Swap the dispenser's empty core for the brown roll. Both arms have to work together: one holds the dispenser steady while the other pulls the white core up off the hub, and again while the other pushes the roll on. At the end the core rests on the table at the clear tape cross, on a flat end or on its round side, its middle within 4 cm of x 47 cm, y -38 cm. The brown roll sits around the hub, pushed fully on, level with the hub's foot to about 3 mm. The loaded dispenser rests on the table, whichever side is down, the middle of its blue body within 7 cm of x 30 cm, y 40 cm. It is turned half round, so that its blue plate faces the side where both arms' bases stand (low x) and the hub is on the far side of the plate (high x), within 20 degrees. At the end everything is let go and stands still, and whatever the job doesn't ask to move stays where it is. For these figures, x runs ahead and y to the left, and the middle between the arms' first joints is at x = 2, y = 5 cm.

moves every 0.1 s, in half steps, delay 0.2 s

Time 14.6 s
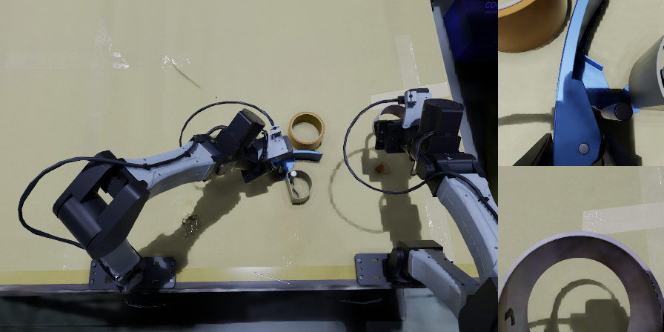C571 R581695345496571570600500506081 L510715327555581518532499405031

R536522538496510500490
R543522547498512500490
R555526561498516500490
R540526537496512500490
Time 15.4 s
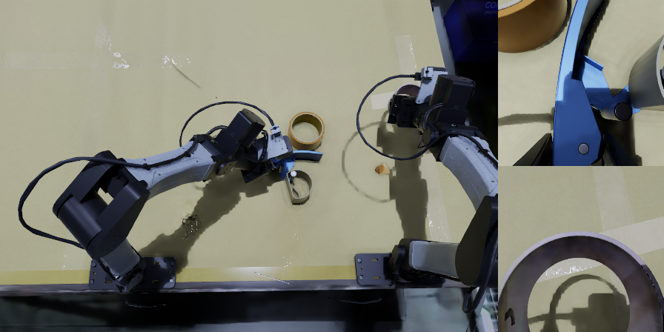C571 R594700361505571570600500493081 L510715327555581518532499405031

R546532535496518500490
R550534540498518500490
R553538544498520500490
R543548527494516501490
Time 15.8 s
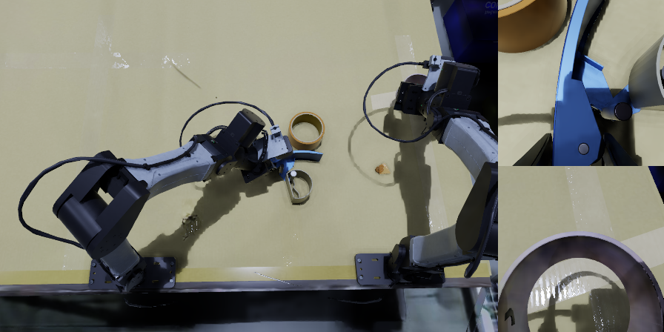C571 R601702370510571570599500485081 L510715327555581518532499405031

R532550518496512502490
R527548511496510500490
R521544506494508499490
R516540502494506501490
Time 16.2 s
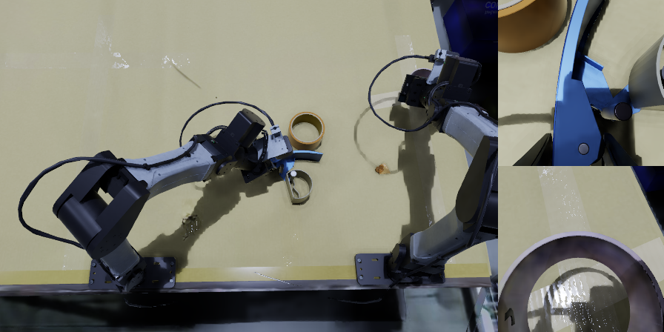C571 R607707376515571569598500479081 L510715327555581518532499405031

R514534502496504500490
R514534500
R510538497
R511540493494504501490
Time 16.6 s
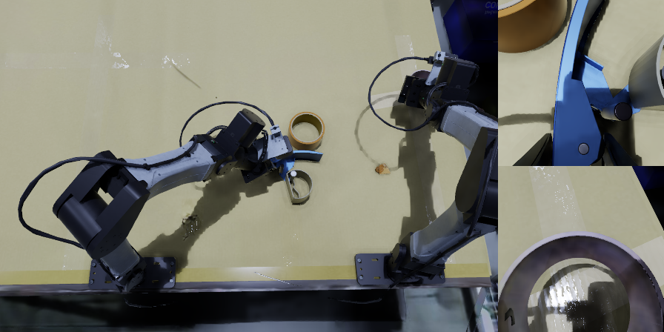C571 R608710377515571569598500478081 L510715327555581518532499405031

R507542489494504501490
R507540489494504501490
R506540485492504501490
R504542482490504503490
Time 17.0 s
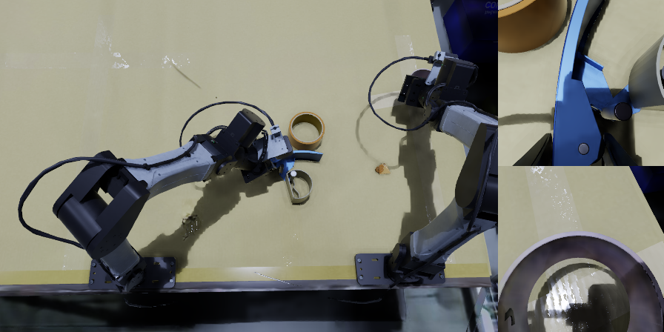C571 R609711379516569570597500478081 L510715327555581518532499405031

R504540482490504503490
R504538482490504503490
R504536482490502501490
R504536482490502501490
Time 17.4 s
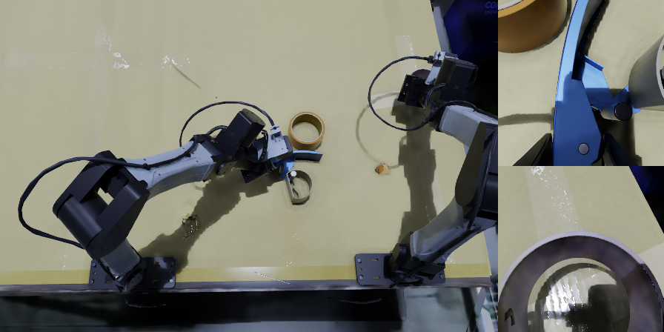C571 R609712379516569570597500478081 L510715327555581518532499405031

R504532482492502501518 L500500500500500500470
R502524484494502501518 L500500500500500500469
R501516488496502502515 L500500502500500502477
R501510492 L500500502500500502477
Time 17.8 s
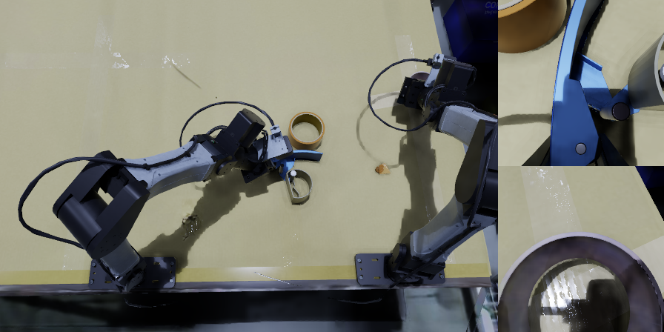C571 R609715378516571569597500477089 L510715326556581518532499405024

R500506496 L500500502500500500477
R500504498
hold
hold
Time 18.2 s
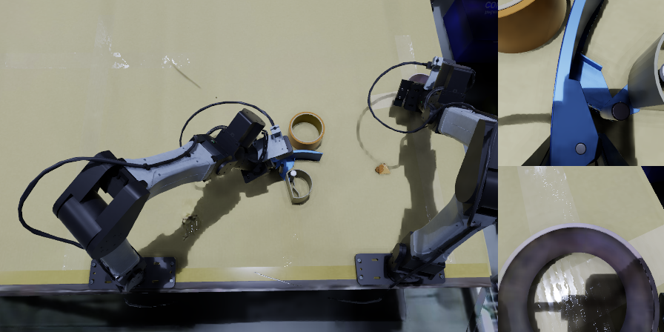C571 R609716377516572567597500476096 L510715326556581518532499405024

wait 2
R499484494 L498500500
R495470487 L496500498
R493442475 L491500491
R493408473 L485500486
R496404485510500497500 L484500484
R497418494513500495500 L478502477
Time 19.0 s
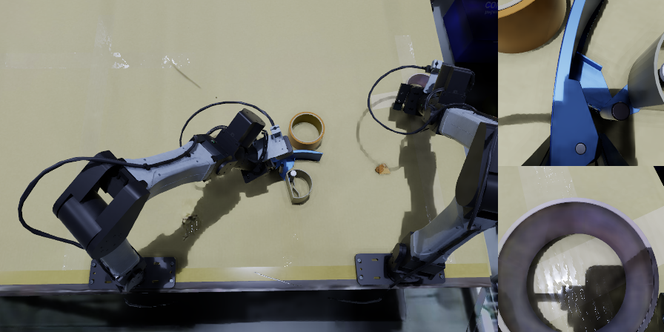C571 R608715373515576564597500476096 L510715326556581518532499405024

R497440492506500497500 L475502475
R489448489506494499500 L471502473
R483446490508490499500 L473502473
R463452488508474499500 L478502479
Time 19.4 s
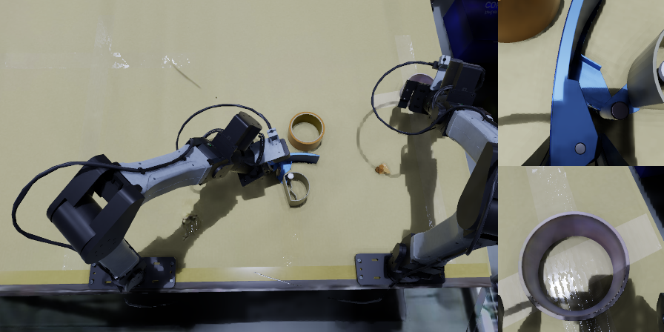C571 R608707370516575565597500476096 L508715324555581518531499405024

R444466481506462499500 L482502484
R426476477504448498500 L487502488
R414478478504440498500 L489502491
R408476479506436499500 L491502493
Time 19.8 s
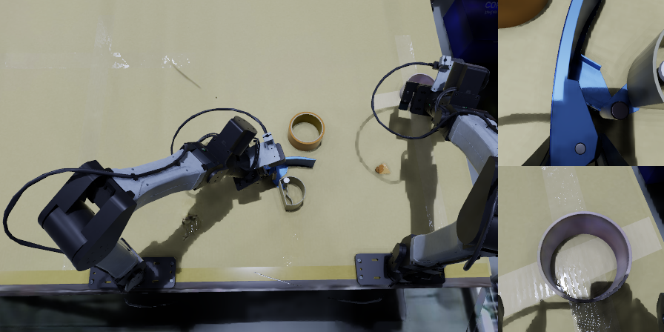C571 R605704367511573567599500483097 L505715322555582517531499405024

R402474479506434499500 L491502493
R400474476506432501500 L491502493
R400474476508432501500 L493500495
R400474476510432501500 L496500498
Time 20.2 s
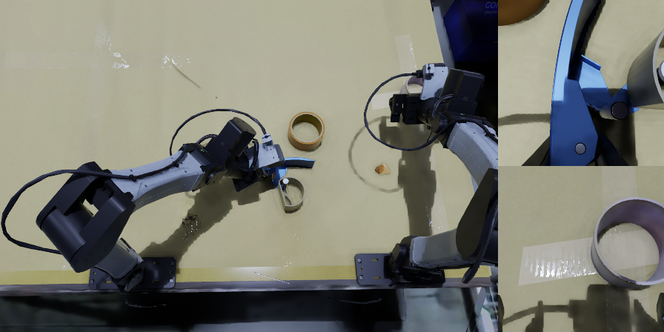C571 R595704363494575566600501509097 L505715321555582518531499405024

R400474475510430501500
R400472473510430501500
R402470473512432501500
R402466477514432504500
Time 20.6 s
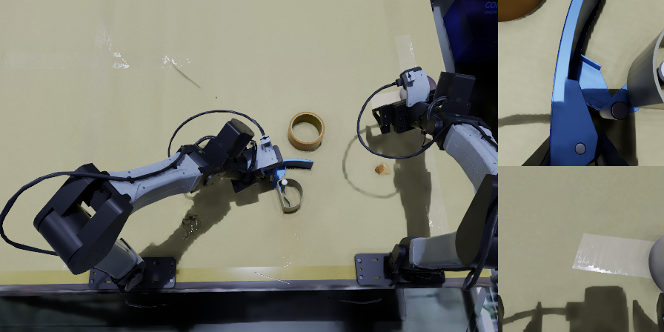C571 R583704359474575560593502537097 L504715321555581518531499405024

R404462477514432504500
R406460481516432504500
R407456489518432504500
R407458489517432506500
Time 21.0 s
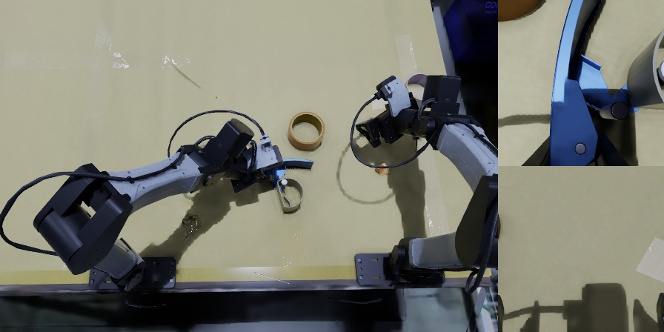C571 R570705352457576548578505562097 L504715321555581518531499405024

R407464487515434506500
R409466486515436508500
R415468488515442508500
R434468494515456508500
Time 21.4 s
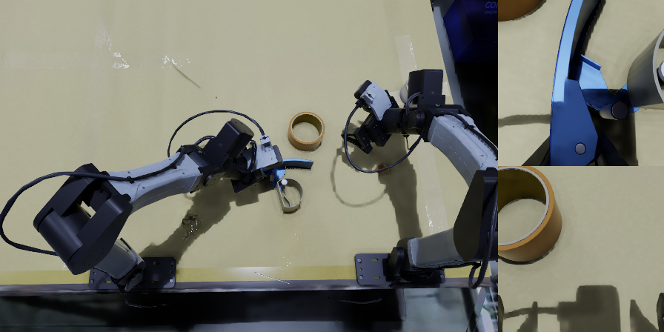C571 R558705348444576534557505582097 L504715321555581518531499405024

R442474497515468508500
R448478496513476508500
R450482496511480507500
R455488493507484507500
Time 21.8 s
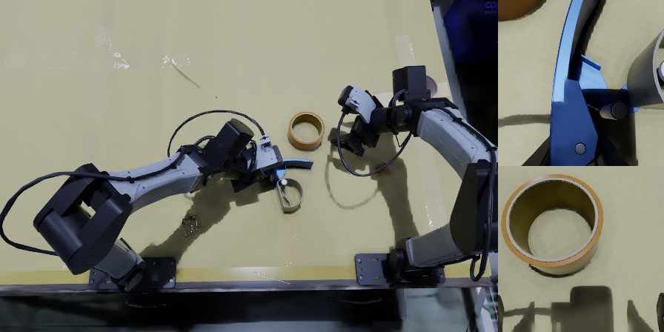C571 R550705346438575525541504591097 L504715321555581518531499405024

R461492491505486507500
R467496488501490506500
R471500487499492506500
R472502485499494506500
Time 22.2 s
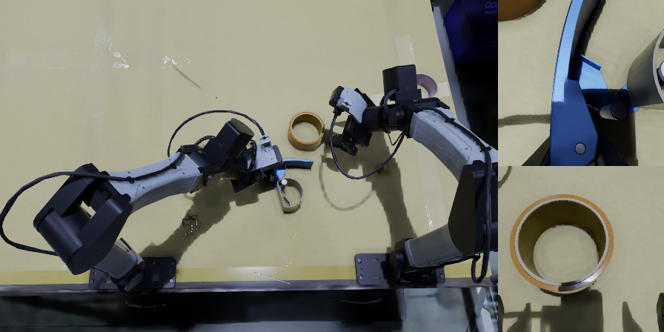C571 R546704347437573525536500593097 L504715321555581518531499405024

R472504485497494506500
R472502485497494506500
R477498489497494506500
R483496490498496504500
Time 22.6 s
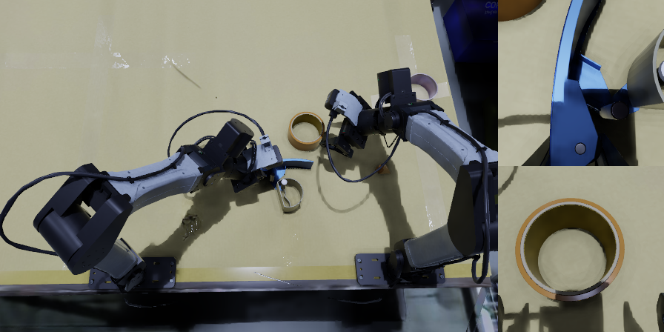C571 R543705346436573524535500594097 L504715321555581518531499405024

R485496490500496504500
R485494490500496504500
R485494490500494504500
R487492494500496504500
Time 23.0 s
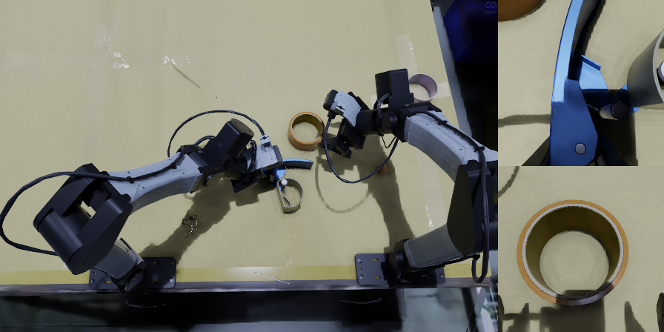C571 R543706345436573524535500594097 L504715321555581518531499405024

R491492495
R494492497
R496492498
R498494500
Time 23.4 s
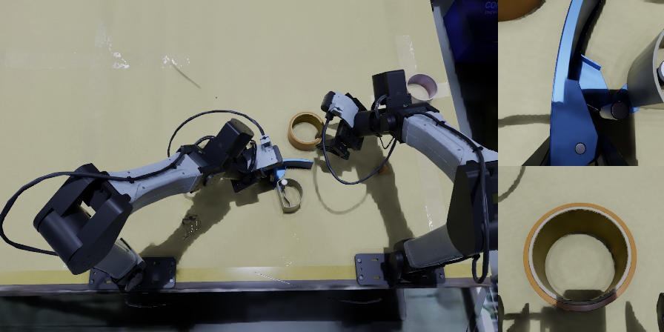C571 R541706345435573523534501594097 L504715321555581518531499405024

R498496500
R500496500
hold
hold
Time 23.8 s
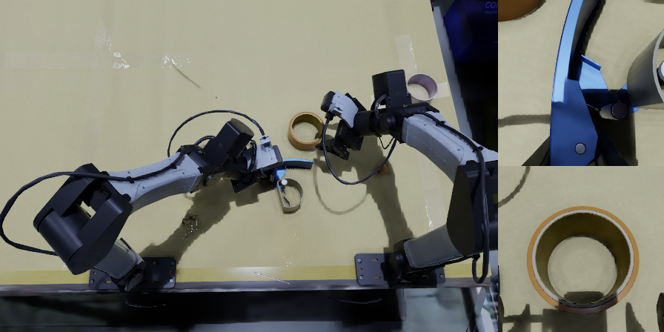C571 R541706344434572522533502594097 L504715321555581518531499405024

R500496502
R500496502
R500496502
R500496502
R500496502
R500496502
R500496502
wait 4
R498506502
R496514504
R493536505
R492558503
R491576493492500497500
R492584485486500496500
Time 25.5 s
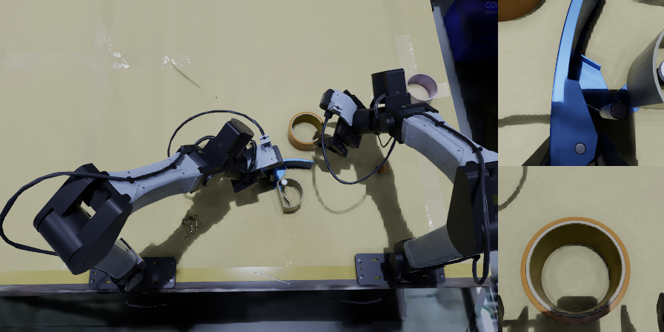C571 R540705347433570525533497594097 L504715321555581518531499405024

R493564487488502497500
R497550490488502497500
R495540491491504495500
R493538495493504495500
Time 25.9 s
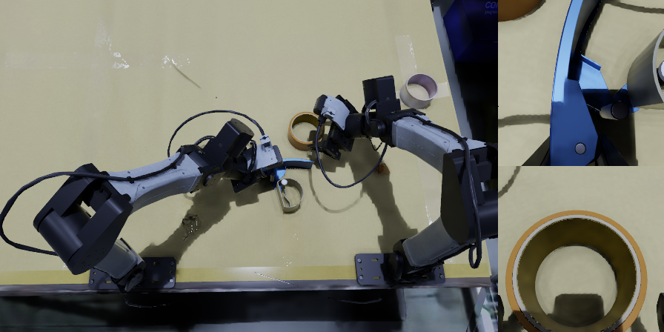C571 R537711347432569524532498595097 L504715321555581518531499405024

R488534497493502495500
R486536498491504495500
R492534499491504495500
R492528503493504495500
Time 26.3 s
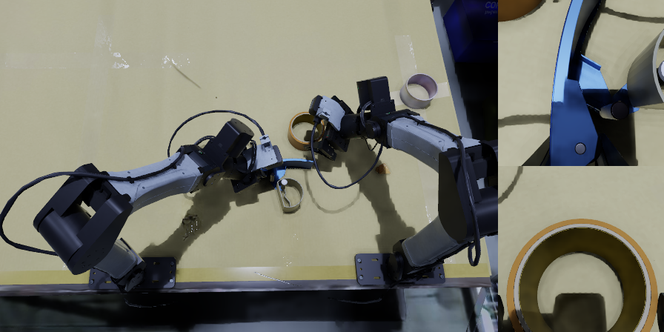C571 R534712347432570524531498595097 L504715321555581518531499405024

R491524507494504495500
R489522511496502496500
R486520515
R486518517
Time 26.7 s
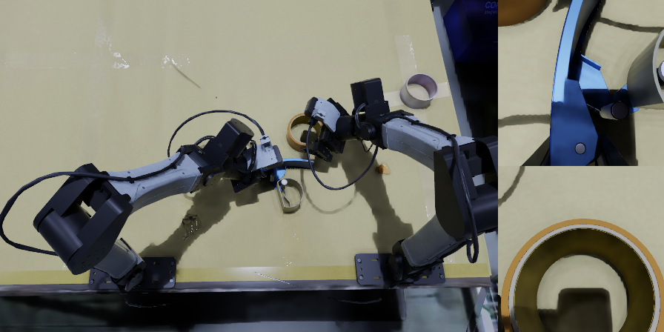C571 R532714346433571522532500595097 L504715321555581518531499405024

R490516517
R496516516
R498514516
R500514516
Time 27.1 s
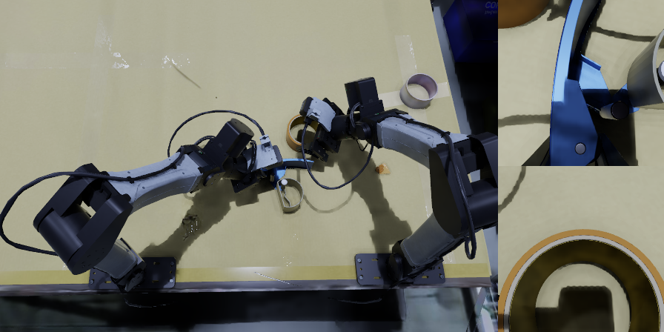C571 R530715346433571521531501595097 L504715321555581518531499405024

R500514514
R500516514
R501516512
R501512508
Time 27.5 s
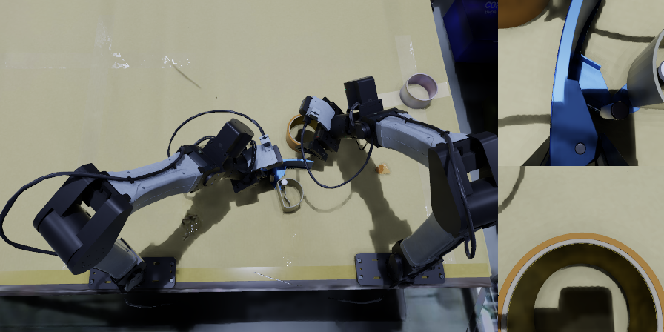C571 R530715347433571522532501595097 L504715321555581518531499405024

R501506506
R501502506
hold
R500500502500500500460
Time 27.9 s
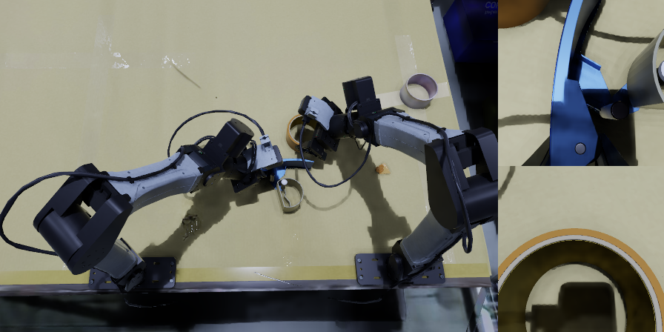C571 R530716348434572522532501595097 L504715321555581518531499405024

R500500500500500500460
R500500500500500500460
R500500500500500500460
R500500500500500500460
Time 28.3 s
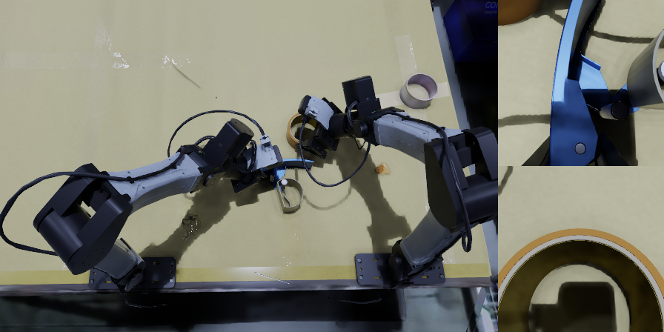C571 R530716348434572522533501595091 L504715321555581518531499405024

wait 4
R500484500
R500470498
R498434496
R497400494
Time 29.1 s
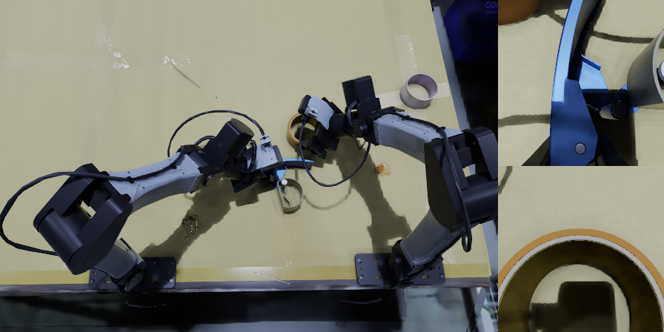C571 R530716348435573522533501594091 L504715321555581518531499405024

R493378495509500505490
R490374499513500508490
R496402485509506507490
R501426474507514507490
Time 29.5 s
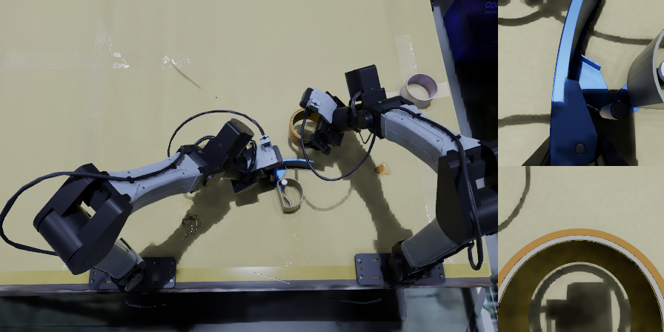C571 R530705347436574520533503594091 L504715321555581518531499405024

R511452457507526507490
R523476442505536509490
R532498433499544508490
R536508436497550510490
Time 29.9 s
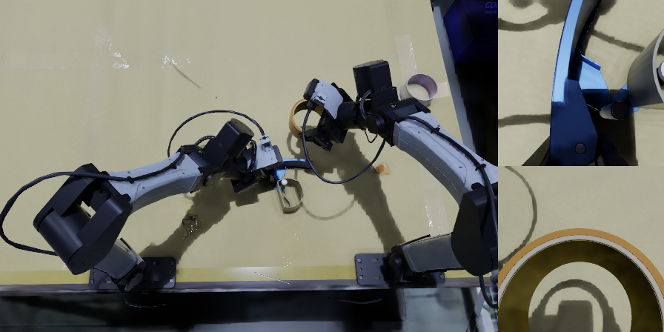C571 R530693344435569531540497592091 L504715321555581518531499405024

R537510438497554510490
R539512440497556510490
R543512444499558510490
R546512449501558510490
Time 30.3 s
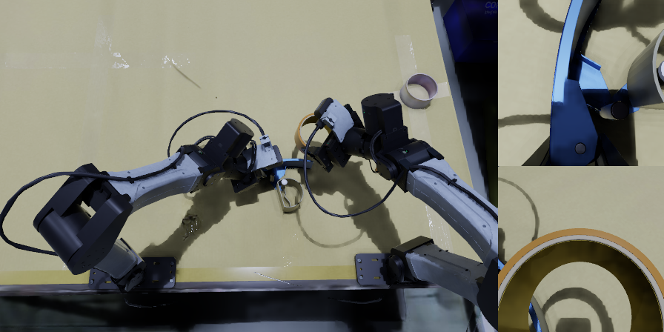C571 R533691334439564547559497581091 L504715321555581518531499405024

R544514451501556508490
R540514452501554508490
R528518449500544504490
R520520448498538502490
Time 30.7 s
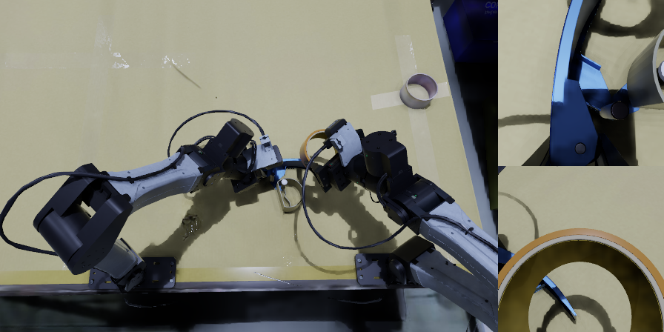C571 R536690324447559561575499566091 L504715321555581518531499405024

R505520452498530500490
R499518458500526500490
R491518471502522498490
R486518482502522498490
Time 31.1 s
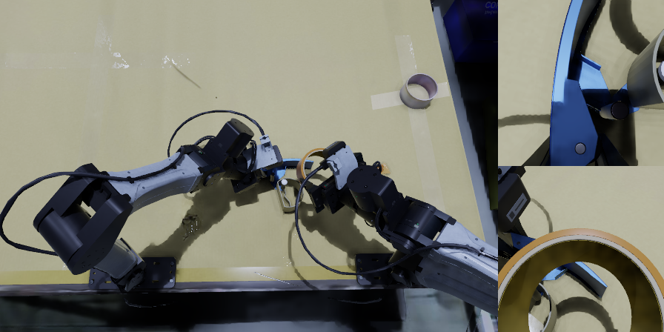C571 R533690313452559565580501560091 L504715321555581518531499405024

R479516492502520498490
R472506497504518500490
R481492504506516505490
R481482506507514507490
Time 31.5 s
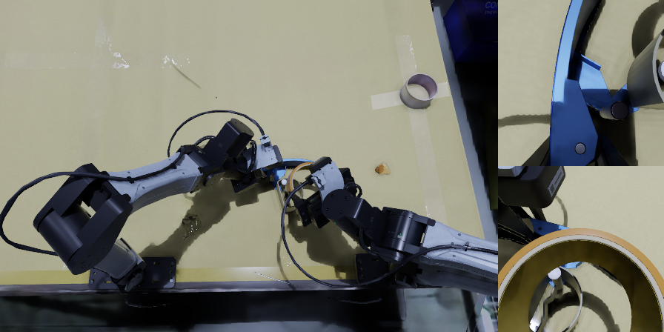C571 R527695307456562565582499557091 L504715321555581518531499405024

R483484506507512507490
R481490504507510505490
R491488505506508505490
R495488507506508505490
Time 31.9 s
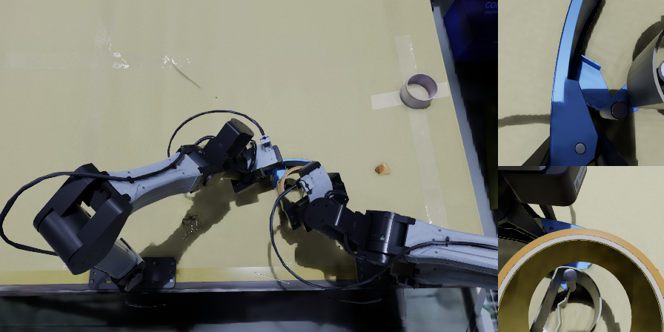C571 R522697306458561567584498555091 L504715321555581518531499405024

R493488507507508507490
R489494505506506505490
R494498503506506503490
R497498506506506503490
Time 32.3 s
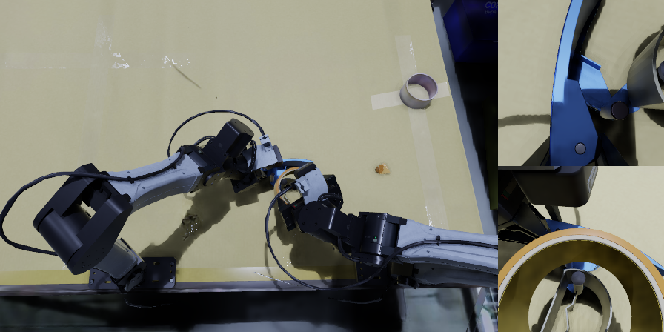C571 R520697305458561567584499554091 L504715321555581518531499405024

R497496506506506503490
R501496506506506503490
R505494507504506500490
R507492507506506501490
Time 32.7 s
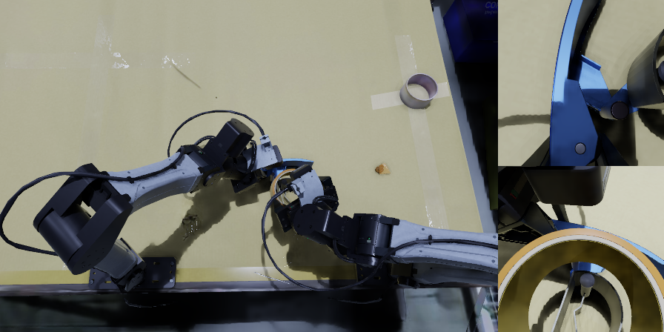C571 R519698305457560568584499554091 L504715321555581518531499405024

R507492507506506501490
R507492507504506500490
R507492507504504500490
R506494505
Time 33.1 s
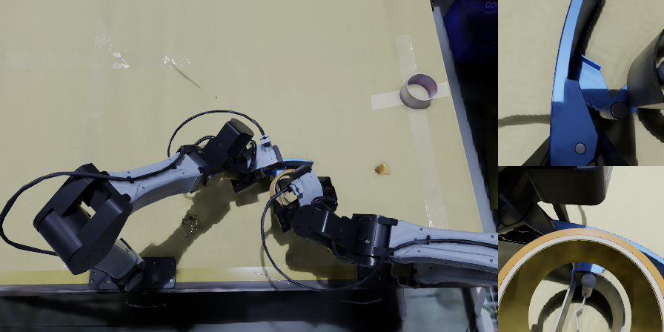C571 R518698305458560568585499553091 L504715321555581518531499405024

R506494505
R504494502
R502496502
hold
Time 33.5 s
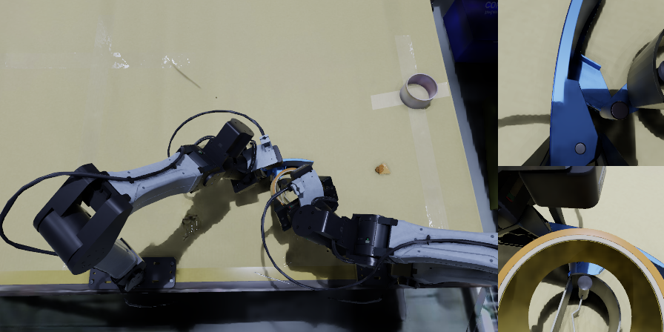C571 R519698306459559569585499552091 L504715321555581518531499405024

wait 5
R502504496
R503508492
R503512490
R505520489
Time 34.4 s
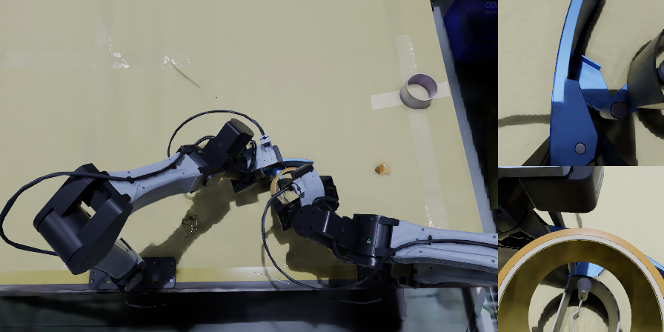C571 R519697306458558570586499552091 L504715321556581518531499405024

R507522491
R509526493
R511532495
R511536495
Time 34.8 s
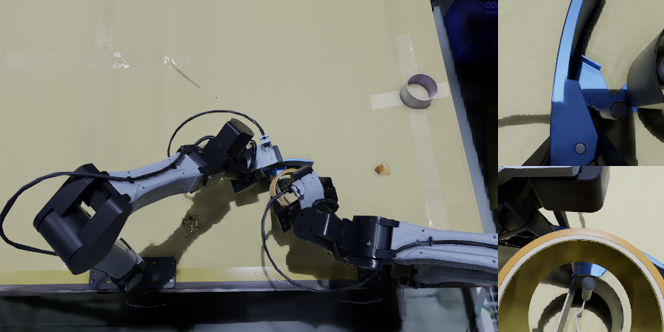C571 R518697305457558570585499553091 L504715321556581518531499405024

R511540495
R510544497498502496490
R511540495497502494490
R512534497497502494490
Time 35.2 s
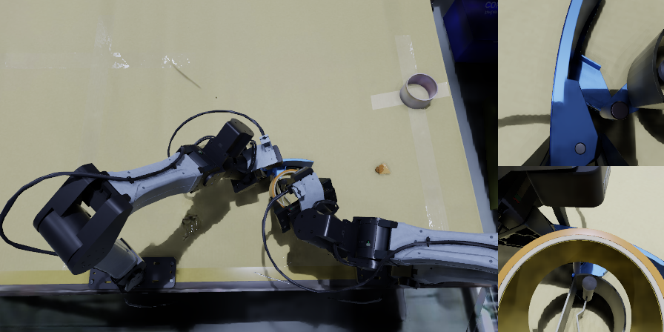C571 R518698305456556570585501552091 L504715321556581518531499405024

R510528499497502494490
R510528499497502494490
R508526501497502494490
R508524499
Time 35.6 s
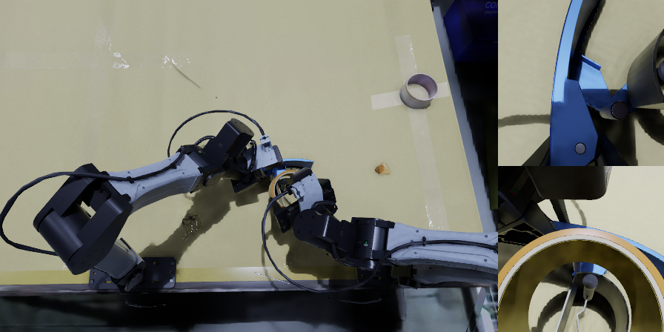C571 R518700305457557570585500552091 L504715321556581518531499405024

R506522499
R506520499
R506520499
R508518497
